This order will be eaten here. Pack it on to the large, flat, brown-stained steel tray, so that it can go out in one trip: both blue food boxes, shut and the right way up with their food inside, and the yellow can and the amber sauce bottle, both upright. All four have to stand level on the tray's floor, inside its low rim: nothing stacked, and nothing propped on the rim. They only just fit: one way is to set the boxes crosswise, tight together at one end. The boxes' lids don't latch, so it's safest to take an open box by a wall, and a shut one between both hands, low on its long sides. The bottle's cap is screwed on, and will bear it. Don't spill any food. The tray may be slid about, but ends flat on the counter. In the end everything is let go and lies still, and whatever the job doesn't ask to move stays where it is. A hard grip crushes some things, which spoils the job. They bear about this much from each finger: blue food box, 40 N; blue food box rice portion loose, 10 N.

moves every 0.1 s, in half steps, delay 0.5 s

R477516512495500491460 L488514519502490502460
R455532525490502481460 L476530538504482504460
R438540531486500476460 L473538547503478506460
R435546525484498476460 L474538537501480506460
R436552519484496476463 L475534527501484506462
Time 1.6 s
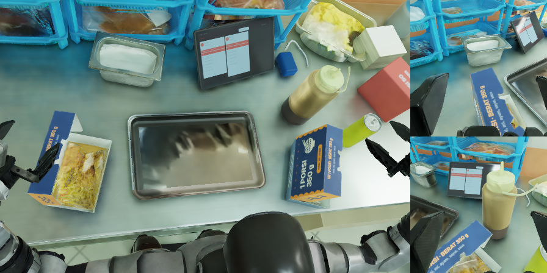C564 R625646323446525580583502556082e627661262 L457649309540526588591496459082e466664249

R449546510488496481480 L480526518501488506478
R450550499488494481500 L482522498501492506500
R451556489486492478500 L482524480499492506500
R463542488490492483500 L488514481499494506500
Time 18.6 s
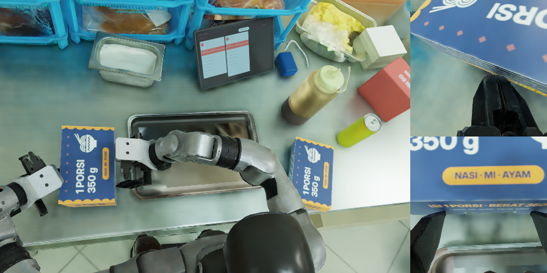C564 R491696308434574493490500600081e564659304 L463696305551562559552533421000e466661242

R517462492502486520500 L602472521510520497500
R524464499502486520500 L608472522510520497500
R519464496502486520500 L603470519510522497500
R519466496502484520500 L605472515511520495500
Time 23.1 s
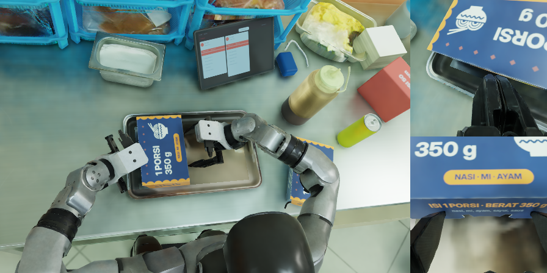C564 R530702323430571490485500599081e598665302 L501696319554564555550529418000e467650251

R488500499 L495482508498502498500
R484500498 L493478509498502496500
R486500498 L491478509
R492502499 L493482507
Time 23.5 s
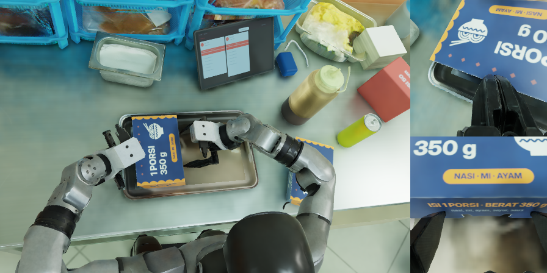C564 R528703323430571490485499599081e596665303 L501693319556564553549525417000e467650251

L497488506
L498494504
L498494504
L496494504
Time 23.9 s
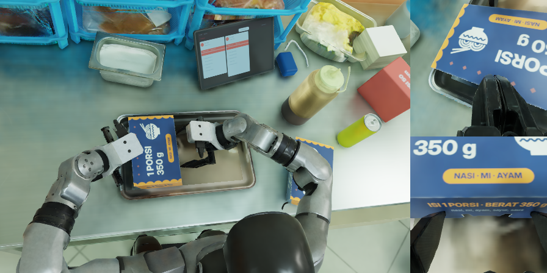C564 R526703323430571490485499599081e595665304 L500691320558564550549522415000e468649252

L496494504
L496494504
L498496502
hold
hold
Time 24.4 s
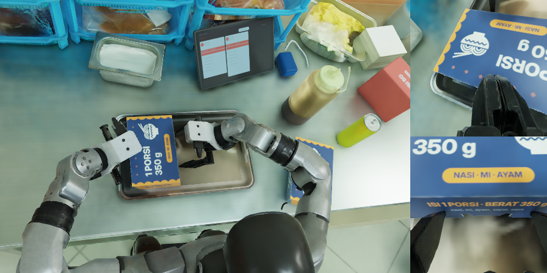C564 R525703323430571490485500599081e594665304 L500691320558564550549522415000e468649252

hold
hold
Le492526497
Le487556495
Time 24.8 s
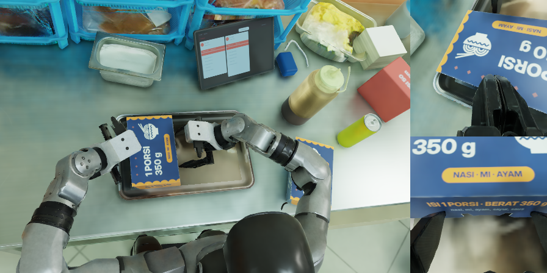C564 R525703323430571490485500599081e594665304 L500690320558563551549523416000e467650252

L499530488486498500500e486578498
L498550480478500502500e493582505
L499528488488500503500e499584512
L503520492492500501500e506590519
L506508499e508572521
L508500503
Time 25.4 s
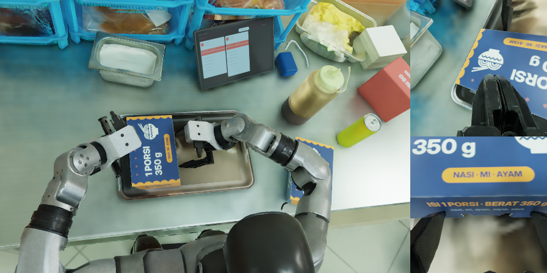C564 R525703323430571490485500599081e594665304 L500686322559560555549527417000e466657251

L506500503
L508500503
L506498503
hold
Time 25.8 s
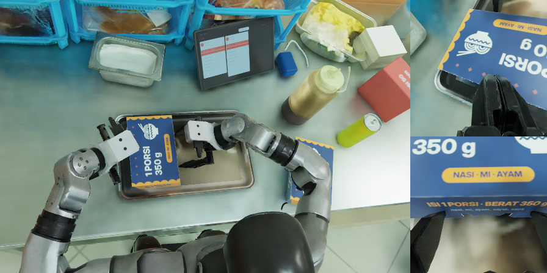C564 R525703323430571490485500599081e594665304 L499689320558563552549523416000e466667252

hold
hold
hold
hold
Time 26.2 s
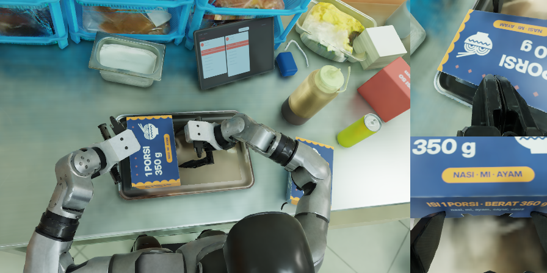C564 R525703323430571490485500599081e594665304 L499690321558563551550522416000e466671253

hold
R530492503502498500500 L528502499500510496540
R558486506504496498500 L556504500499520494540
R570484504506494499500 L571508498497524494540
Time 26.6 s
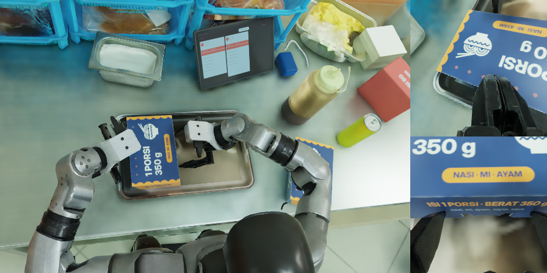C564 R525703323430571490485500599081e595665304 L500690321558563551549522416000e467672254

R576488502508494497460 L573512498493524493540
R578490500510490497460 L573518496491524493538
R582488501513490495460 L573518498491524493524
R552494500510492497460 L547518497492516497509
R553492498510492497464 L546520501492514499500
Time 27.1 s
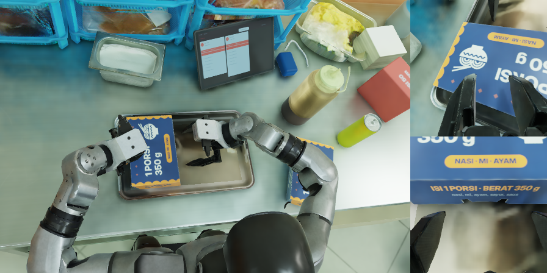C564 R533701324430571490484498599081e600663302 L507689321564561547542523412042e467673258

R565492497510492497480 L554518506494516499500
R586490501513494495500 L569518510492520497500
R555494498508494497500 L544520505492512501500
R559494496508496497500 L546518505492512501500
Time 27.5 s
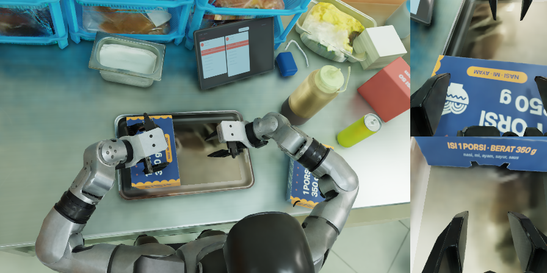C564 R546698324432573492480493598021e609660297 L519690321572559535530519407080e469674266

R569492493510498497500 L553518508494512501500
R589490494513500495500 L569516512494518499500
R559492494509500495500e524498466 L544516507494510501500
R555492492508500497500e520498468 L541518509494510503500
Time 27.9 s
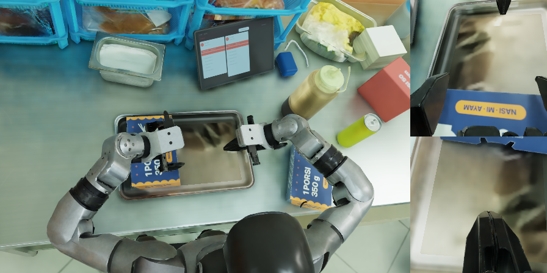C564 R556697324433574493476488596000e615658291 L529691323576559526521517404080e473676273

R567488493511502495500 L553516508494512503500
R587484491513502493500 L571514510494516503500
R559490496509500495500 L546514507494510503500
R559492492506502497500 L546516505495510506500
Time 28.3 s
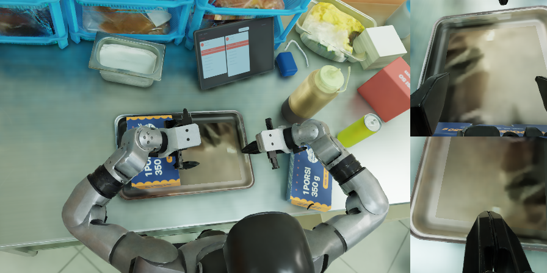C564 R567695322434575496475483595000e619656285 L538693324579559519513514402080e478678280

R568492487504506496500 L554514506495510506500
R587490481507510495500 L572512506495514506500
R556490488504506496500 L544510507495508506500
R558492488504506496500 L544510503497508506500
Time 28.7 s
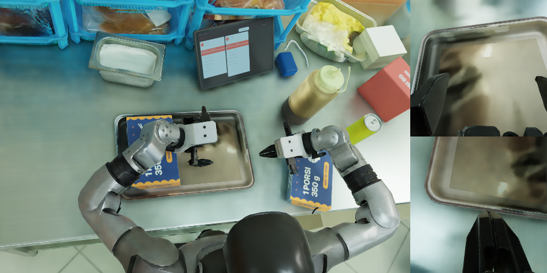C564 R579694321436577501474478594000e623653278 L549695326579560511505511401080e485678288

R568494485504510496500 L554508500497510506500
R587494479505514494500 L573508498497512506500
R562494485505510494500 L548508501497508506500
R562498485503512494500 L549508497497506508500
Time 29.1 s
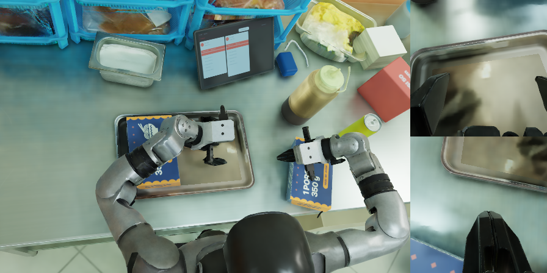C564 R590692318438578505476475594000e624650273 L558697326578562504499508400080e493678293

R573502478501516492500 L555504494499508510500
R591504474501520490500 L570506489497510510500
R566500481501514492500 L543508495499506508500
R566506481501516492500 L543506489499504510500
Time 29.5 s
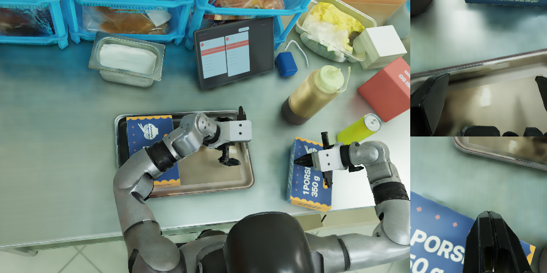C564 R600691316439579511479471593000e624647269 L568698326577564498493505400080e502676297

R575512476499520490500 L552500482501506512500
R586516471499524490500 L563500477499506512500
R567510479499518492500 L542504484499504510500
R556514482499516492500 L529504491501500510500
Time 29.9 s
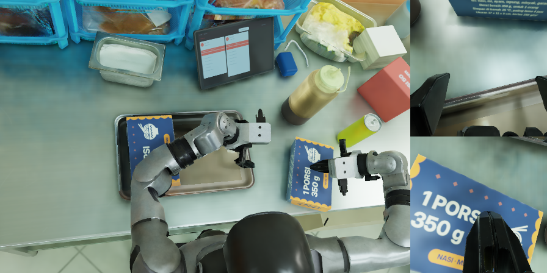C564 R611691314442580517484469594000e624646267 L578699325574567493488502401080e511674299

R550518481497516492500 L529502489503502508500
R551522477495518489500 L532500485501504508500
R544518483497516492500 L528500487501504506500
R538516484497514492500 L521500490501502506500
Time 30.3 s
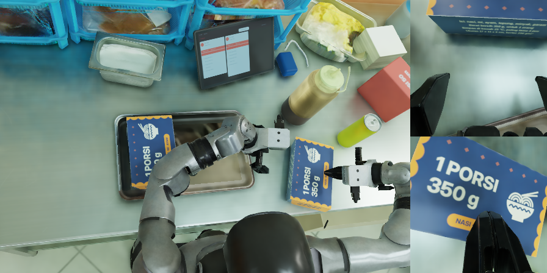C564 R621692311446581523492468594000e625646266 L587699321570570489485500401080e520671299

R534514486497512494500 L517502492504502504500
R532512483495510493500 L515500494504502504500
R532510483495510493500 L515500494504502504500
R532512481493510493500 L517500492503504506500
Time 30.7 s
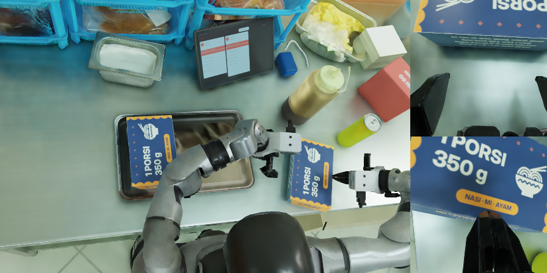C564 R626695309450582527497467594000e625648266 L592699319568573488484499401080e525669298

R530512481493510493500 L515500494502504504500
R526510485493510493500 L511500495
R522506484493508493500 L504500496
R518504486495506493500 L504498496
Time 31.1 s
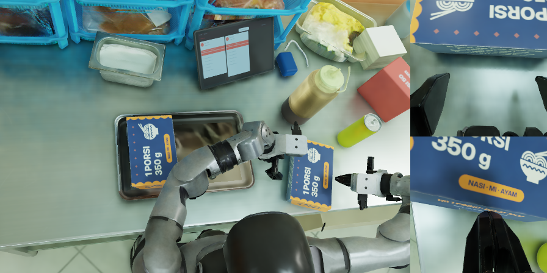C564 R629697309451582530500466594000e626650266 L595699317566574487483498401080e528667297

R518504486493506493500 L504498496
R516504484493506493500 L502498496
R518504484493506493500 L502498496
R513504487494504495500 L502500496
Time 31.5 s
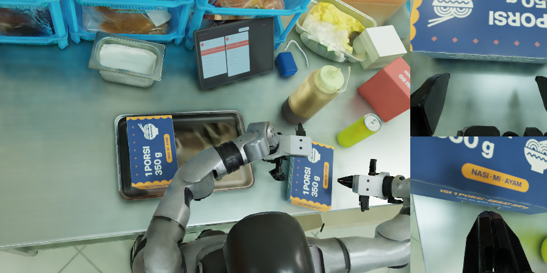C564 R631698309453582531502466594000e626651266 L596699317566574487483497401080e531666297

R507502493
R505502494
hold
hold
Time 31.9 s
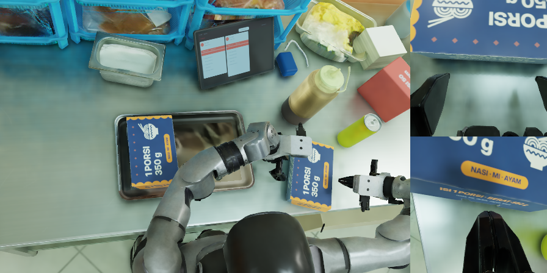C564 R632698308454583531503467594000e626651266 L596699317565574487483497401080e531666297

hold
R495514510 L510526499
R490530517 L518552498
R482532516 L522552500
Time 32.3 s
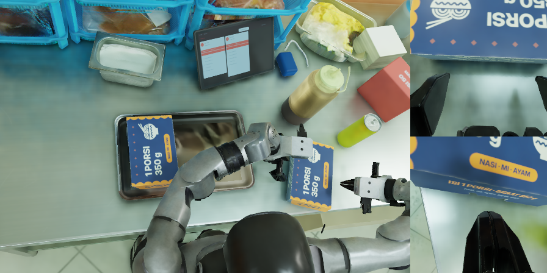C564 R633698306456585530504469595000e626651266 L596699317565575487482498402080e531666297

R477524512 L522538504
R469510509498496502500 L525516495500500498500
R465504508502494504500 L525502489500504496500
R465500510505492509500 L526492481499506492500
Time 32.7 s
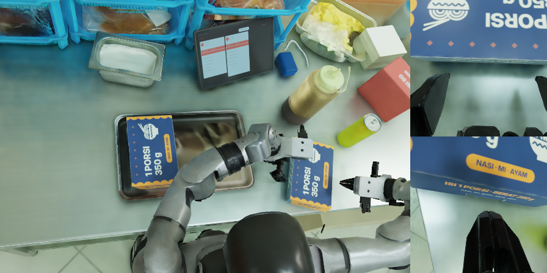C564 R632700308455584531504467594000e626651266 L599702315565575485480498402080e533667296

R454498515507488511500 L533486475499508490500
R450490515509486513500 L536474468499512488500
R446482514510484515500 L538466466498514486500
R448468512510484515500 L538450464500516484500
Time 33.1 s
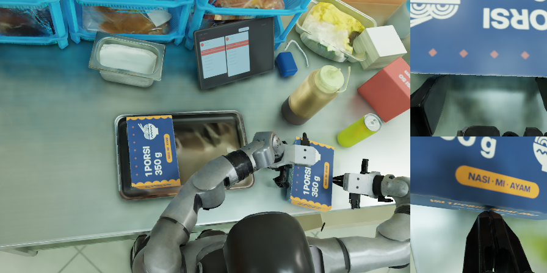C564 R629703310456584531505468595000e626650266 L602707315564575486481498402081e538667293

R452458513510484515500 L538436464500516484500
R454452515510484515500 L538428464502516484500
R456454513510484515500 L538426464500516484500
R456452513510484515500 L536426464500516482500
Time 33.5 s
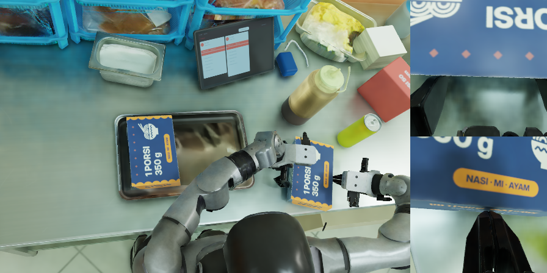C564 R629702311458585531507468595000e625648266 L602707315563577486483497402081e539666292

R459454512508484515500 L536426464500518482500
R456466513510482515500 L536442464500518482500
R459482512511482513500 L536458464500518482500
R459492512511482513500 L538470464500518482500
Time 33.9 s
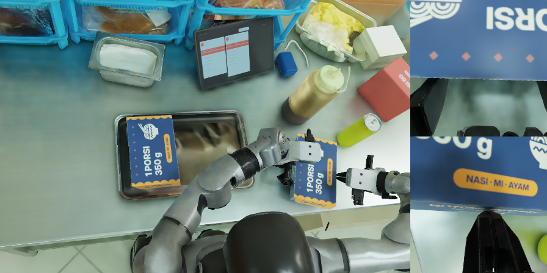C564 R629695311458585532507468594000e624644265 L602700315562577487483497401081e539662292

R459492512511482513500 L538470464500518482500
R459492512509482513500 L538472464500518482500
R459494512509482513500 L538470464502518482500
R458494514511484513500 L538470466502516482500
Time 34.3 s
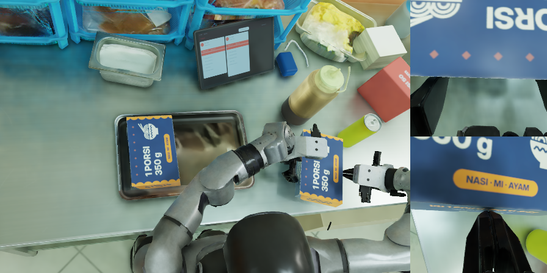C564 R629690311458585532507468594000e623642264 L602695315562577487483497401081e539659292

R458494514511484513500 L536470466502516482500
R457494511511482513500 L536470466502518482500
R457494511509482513500 L536472464502518482500
R457496509509482513500 L538472464502518482500
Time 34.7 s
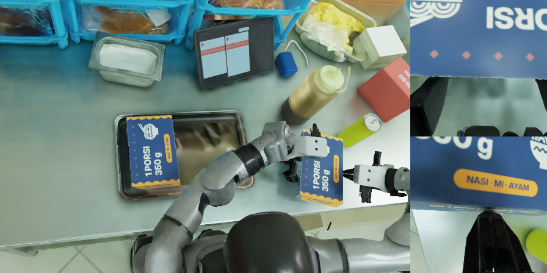C564 R629690311458585532507468595000e623642264 L602695315562577486483496402081e540659292

R459496510509482513500 L538472464502518482500
R459494512509482513500 L538472464502518484500
R459496512509482513500 L538472464502518484500
R459494512511482513500 L538472464502518482500
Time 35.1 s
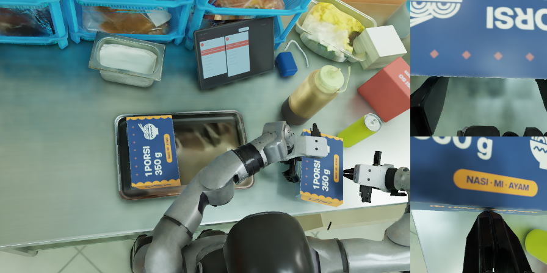C564 R629690311458585532507468594000e623642264 L602695315563577487484496401081e539659293

R428494518511478513500 L509472471502512482500
R399492523508472515500 L480472478504508482500
R395496521506470515500 L481470474506510485500
R392498516505470513500 L479470472507510487500
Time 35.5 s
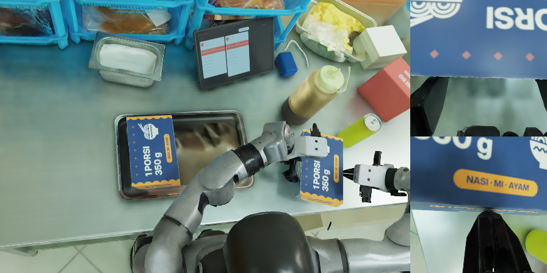C564 R629690311458585532507468594000e623641264 L602695315562577486484496401081e538660293

R387494518505470511500 L472468481508506485500
R392492514505470513500 L478468481508508485500
R390490514505470513500 L476466483508506485500
R386488516507468513500 L473464487508506483500
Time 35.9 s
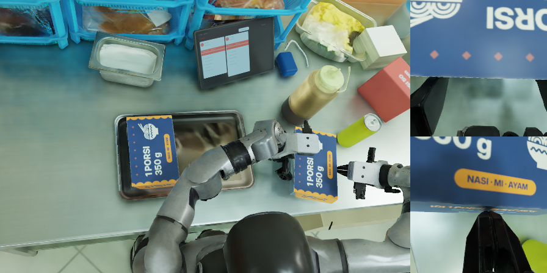C564 R621690314455584532504467594000e623640264 L595695317564576488488495401081e531664297

R392488514507470513500 L479464486508506483500
R390488512507470513500 L479464488508506483500
R382486511505468513500 L470462495508504483500
R388484510507468513500 L476462495508506481500
